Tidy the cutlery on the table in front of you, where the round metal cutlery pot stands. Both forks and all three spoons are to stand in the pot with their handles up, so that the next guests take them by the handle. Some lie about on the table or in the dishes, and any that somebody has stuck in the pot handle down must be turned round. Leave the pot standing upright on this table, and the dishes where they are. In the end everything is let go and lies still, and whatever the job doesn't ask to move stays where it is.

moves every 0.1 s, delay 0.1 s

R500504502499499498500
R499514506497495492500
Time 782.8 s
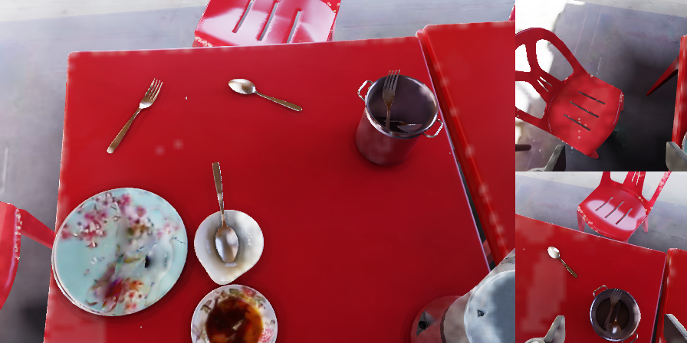C562 R563613376483588543593500537087 L358612299485588545594499534088

R497529511494490484500
R496546518489483474500
R496563522484475465500
R497577525479468457500
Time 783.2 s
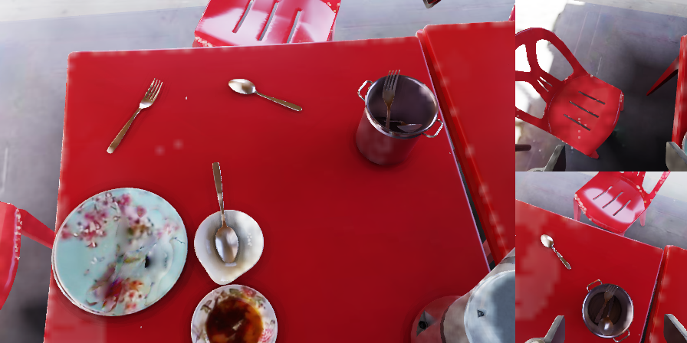C562 R563621379492593536588489546087 L358612299485588545594499534088

R499587525474461452500
R502592523468455449500
R505592520464452448500
R507588517460450449500
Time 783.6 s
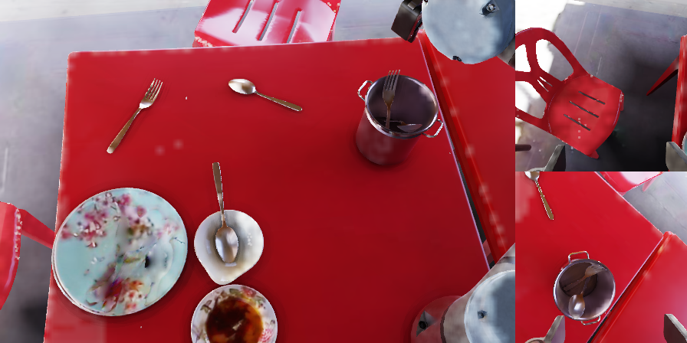C562 R563642385523596517560472575087 L358612299485588545594499534088

R509581514458451452500
R510572512457455456500
R509561510460460462500
R508549508465467469500
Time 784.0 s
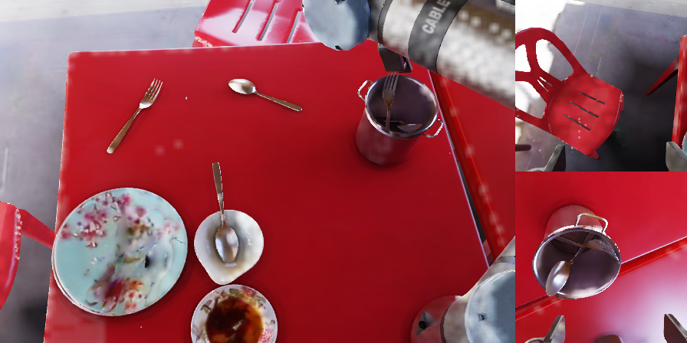C562 R565662389555583501516488598087 L358612299485588545594499534088

R506535506473476477500
R503522504482484485500
R502513502490491491500
R500506501495495496500
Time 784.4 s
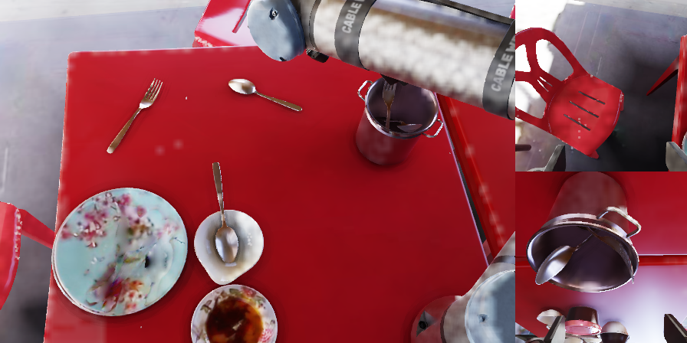C562 R566670390570572497496508600087 L358612299485588545594499534088

R500503501498498498500
hold
hold
hold
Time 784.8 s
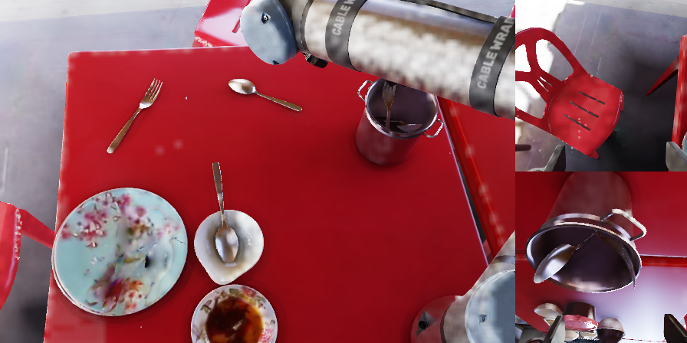C562 R567670390571570496495510599087 L358612299485588545594499534088

hold
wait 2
R501506499500500500466
R502512498500500500466
R503517498500499500466
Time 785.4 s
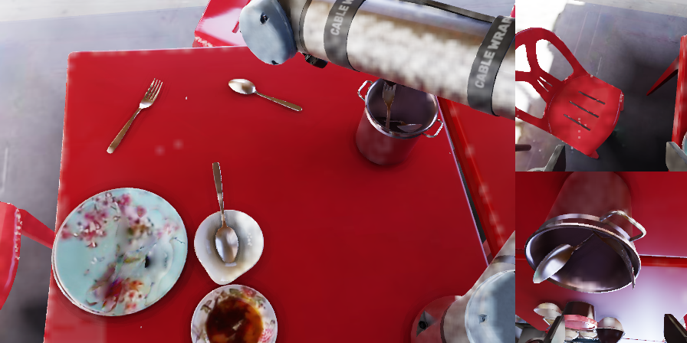C562 R566671390571570497495510599087 L358612299485588545594499534088

R504521498
R503523498500499500483
R502521499
R501520499
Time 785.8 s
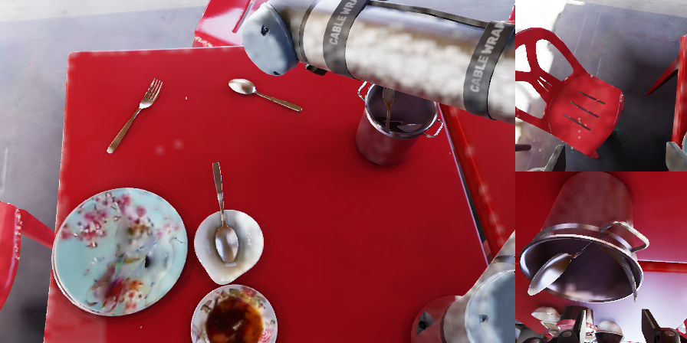C562 R567676390571570497494510599054 L358612299485588545594499534088

R501519499
R501515499
R501511499
R501507499499500500460
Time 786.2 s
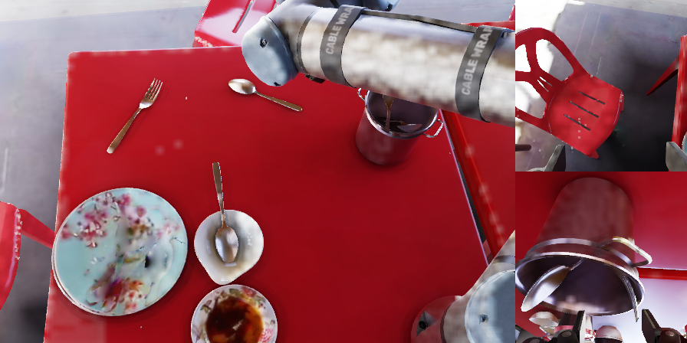C562 R567680390571570497494510599054 L358612299485588545594499534088

R501504500499500500460
R501502500500500500460
hold
R501499499500501500462
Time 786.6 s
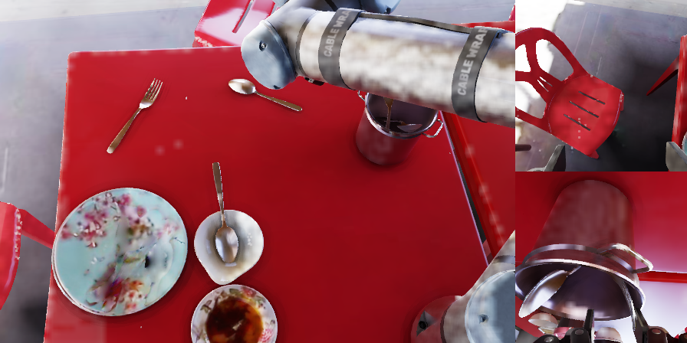C562 R567681390571570497494510599022 L358612299485588545594499534088

R501498500500501500478
R500495500500501500486
R500493501500500500486
R499488503
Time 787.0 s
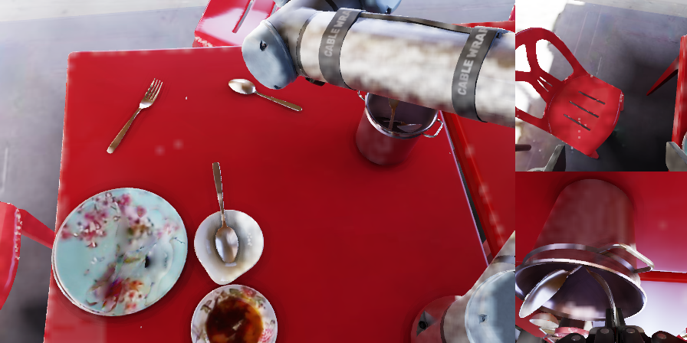C562 R567680390571570497494511599004 L358612299485588545594499534088

R499483505
R499479506
R499476508
R499475508
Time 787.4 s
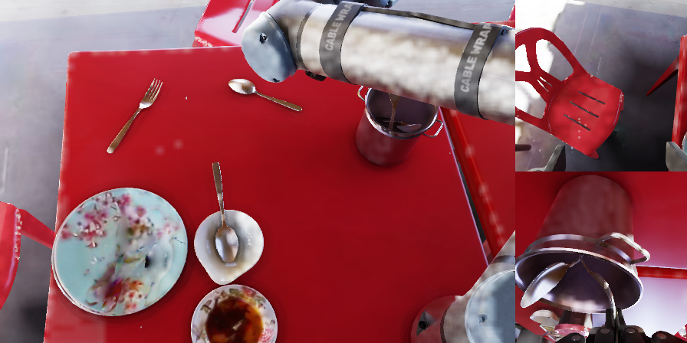C562 R567677390571570497494511599004 L358612299485588545594499534088

R499479507
R499479507
R499478507
R499476507
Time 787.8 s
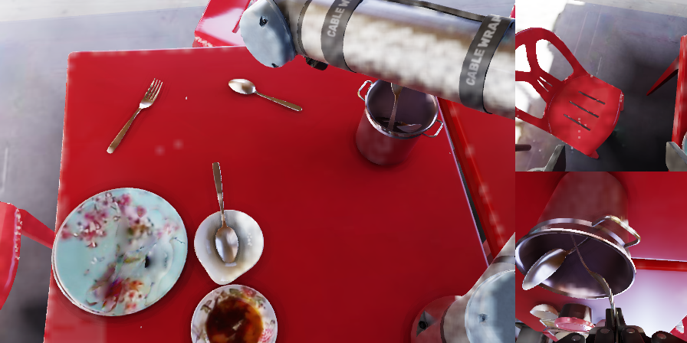C562 R567672392571570497494511599004 L358612299485588545594499534088

R499475508
R500474508
R500479506
R501479505500506500496
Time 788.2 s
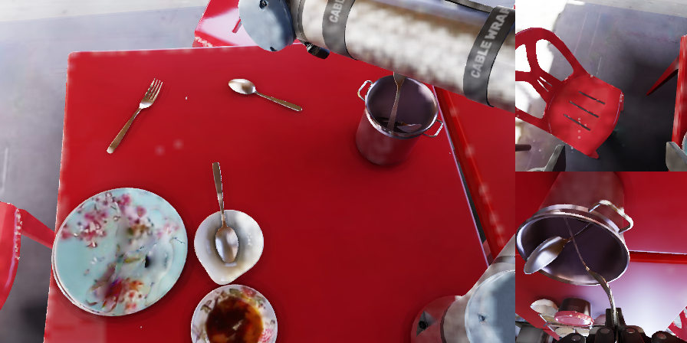C562 R567667394571570497494511599004 L358612299485588545594499534088

R502478505500511500496
R503477504500516500496
R503481503500515500496
R503480503501516500496
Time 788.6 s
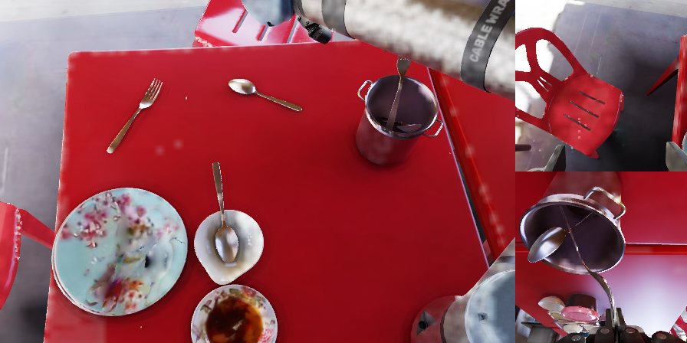C562 R568662395571570490503511599004 L358612299485588545594499534088

R504480503501517500496
R504478503501519500496
R503482503500516500496
R504481503500517500496
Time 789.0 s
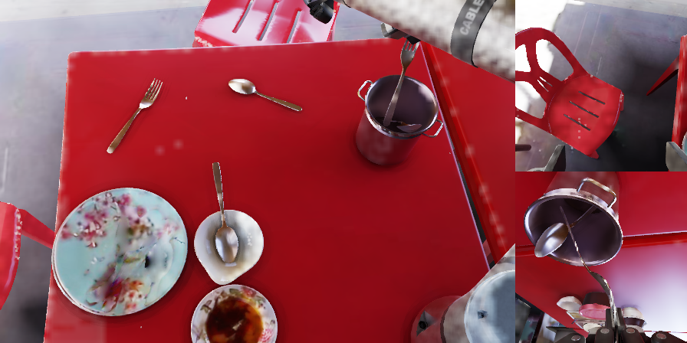C562 R569658395569570481517510598004 L358612299485588545594499534088

R504480503500518500496
R504478504500520500496
R503481503500516500496
R503480503500517500496
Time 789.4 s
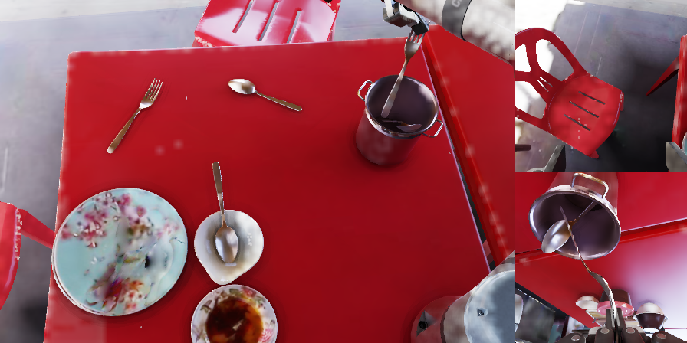C562 R569653396565570471531511594004 L358612299485588545594499534088

R503479503500517500496
R504478503500519500496
R503481503500516500496
R504481503500517500496
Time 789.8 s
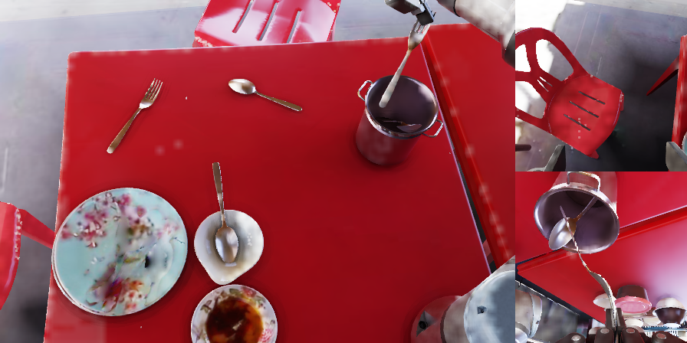C562 R570649397560570462544511589004 L358612299485588545594499534088

R504480503501518500496
R504478503501519500496
R503482503501516500496
R503481503500517500496
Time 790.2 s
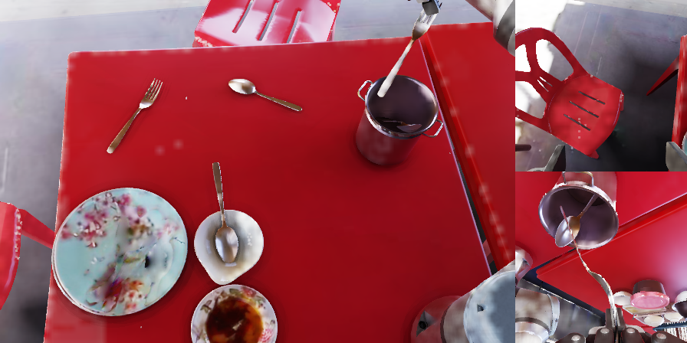C562 R571644397554570454557511582004 L358612299485588545594499534088

R503480503500518500496
R504478504500519500496
R503481503500516500496
R502486502500511500496
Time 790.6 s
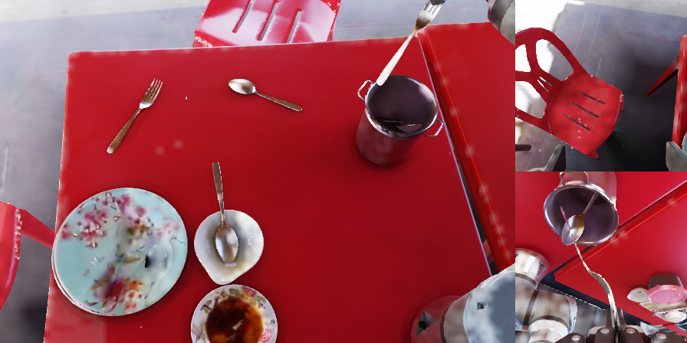C562 R572640398547570446568511573004 L358612299485588545594499534088

R501491501500507500496
R500495501500504500496
R500497500
R500498500
